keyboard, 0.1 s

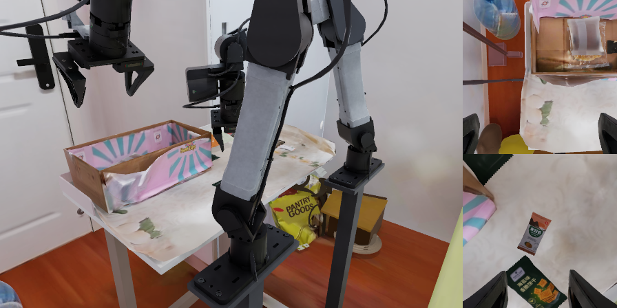R 1 306 752, 0 97 26, 100 -2 9, 51. L -227 130 568, -32 90 29, 67 0 74, 98. Camera 401, 0 40 92, 100 1 0

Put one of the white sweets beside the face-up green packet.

R> f7 w3 e3 x1
